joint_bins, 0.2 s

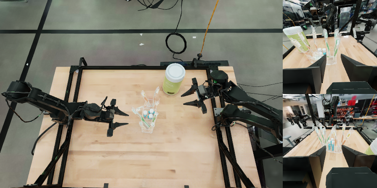R joints -42 39 21 -9 -50 -21, 57 -207 204, -18 94 -30, 98 18 -1, 39. L joints -9 72 27 26 -10 1, -41 85 175, 0 -94 -34, -100 2 -5, 36. Camera -294 -10 1035, 42 2 -91, 2 -100 -2

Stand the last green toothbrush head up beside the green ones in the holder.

128 128 128 128 128 128 126 132 84 136 60 115 113 128
